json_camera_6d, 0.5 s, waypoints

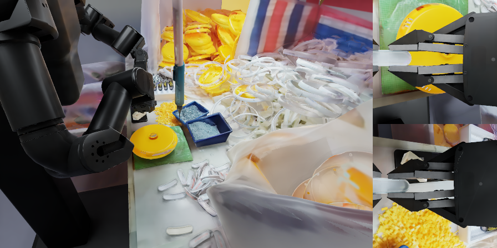R -169 -61 918, -10 20 98, 99 -9 12, 19. L -176 -84 960, 10 99 3, -99 10 -12, 19. Camera 613, -1 -81 -59
{"right": {"position": [-0.169, -0.061, 0.918], "rotation": [-0.116, -0.976, 0.184, 0.988, -0.094, 0.121], "gripper": 0.019}, "left": {"position": [-0.176, -0.084, 0.960], "rotation": [0.125, 0.021, -0.992, -0.987, 0.101, -0.122], "gripper": 0.019}}

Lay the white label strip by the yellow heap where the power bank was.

{"right": {"position": [-0.169, -0.061, 0.918], "rotation": [-0.117, -0.976, 0.184, 0.988, -0.095, 0.122], "gripper": 0.009}, "left": {"position": [-0.176, -0.084, 0.960], "rotation": [0.122, 0.030, -0.992, -0.989, 0.093, -0.119], "gripper": 0.031}}
